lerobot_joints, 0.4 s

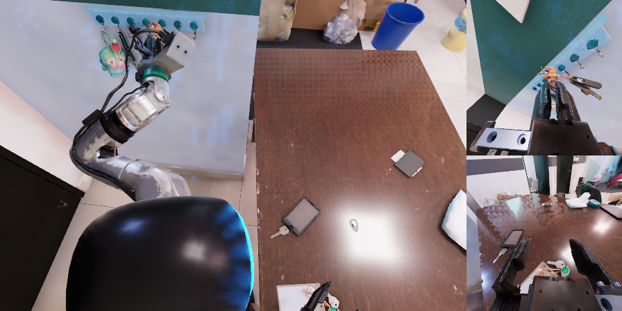R joints -5 -20 -2 -12 23 14 33, 309 -109 111, 79 59 -14, 58 -80 -15, 71. L joints 61 42 93 -40 -54 65 40, -6 513 352, 5 100 8, 62 4 -79, 10. Camera 84 -14 711, 9 46 -89, 98 -19 0
{"right_j1.pos": -5.1, "right_j2.pos": -20.0, "right_j3.pos": -1.7, "right_j4.pos": -11.8, "right_j5.pos": 23.3, "right_j6.pos": 14.1, "right_j7.pos": 33.3, "right_grip.pos": 100, "left_j1.pos": 60.9, "left_j2.pos": 42.0, "left_j3.pos": 93.1, "left_j4.pos": -39.7, "left_j5.pos": -54.4, "left_j6.pos": 65.2, "left_j7.pos": 40.2, "left_grip.pos": 14}

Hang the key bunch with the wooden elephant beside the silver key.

{"right_j1.pos": -5.1, "right_j2.pos": -20.0, "right_j3.pos": -1.7, "right_j4.pos": -11.8, "right_j5.pos": 23.3, "right_j6.pos": 14.1, "right_j7.pos": 33.3, "right_grip.pos": 100, "left_j1.pos": 66.3, "left_j2.pos": 41.6, "left_j3.pos": 95.1, "left_j4.pos": -28.5, "left_j5.pos": -49.7, "left_j6.pos": 62.3, "left_j7.pos": 35.1, "left_grip.pos": 4}
